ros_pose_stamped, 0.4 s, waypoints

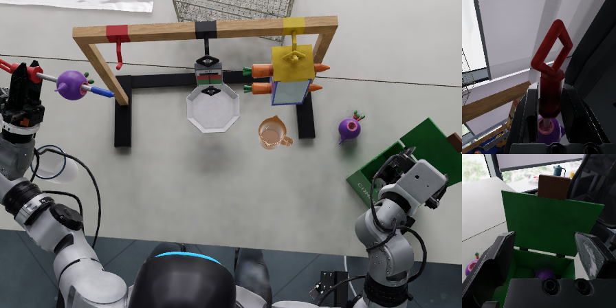R 288 -372 185, 73 -61 -32, -63 -78 4, 63. L 357 312 287, 73 -29 62, -57 24 79, 18. Camera 86 -43 927, 24 2 -97, 10 -100 0
right_pose: {position: {x: 0.2884, y: -0.3716, z: 0.1846}, orientation: {x: 0.769, y: -0.261, z: 0.545, w: 0.210}}
right_gripper: {position: 0.0631}
left_pose: {position: {x: 0.3569, y: 0.3115, z: 0.2866}, orientation: {x: 0.360, y: 0.249, z: 0.502, w: 0.746}}
left_gripper: {position: 0.0179}

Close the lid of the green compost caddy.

right_pose: {position: {x: 0.2991, y: -0.3844, z: 0.2168}, orientation: {x: 0.676, y: -0.306, z: 0.609, w: 0.281}}
right_gripper: {position: 0.0622}
left_pose: {position: {x: 0.3571, y: 0.3116, z: 0.2864}, orientation: {x: 0.360, y: 0.249, z: 0.502, w: 0.746}}
left_gripper: {position: 0.0006}
